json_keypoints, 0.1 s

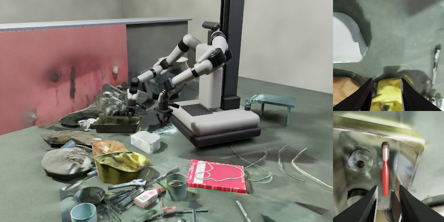R 492 -221 115, 15 -3 -99, 30 95 2, 27. L 385 203 219, -1 0 -100, -34 94 0, 35. Camera 896 1711 876, -31 -89 -34, -94 33 0
{"right": {"points": [474.2, -217.5, 233.4, 484.9, -243.2, 114.4, 499.3, -198.2, 115.3]}, "left": {"points": [386.2, 203.3, 338.7, 375.8, 228.6, 218.7, 394.5, 177.4, 218.7]}}

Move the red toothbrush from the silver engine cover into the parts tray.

{"right": {"points": [469.5, -219.2, 282.4, 474.6, -245.4, 162.9, 489.3, -199.6, 163.2]}, "left": {"points": [386.3, 203.4, 338.5, 375.8, 229.5, 218.5, 395.0, 176.9, 218.5]}}
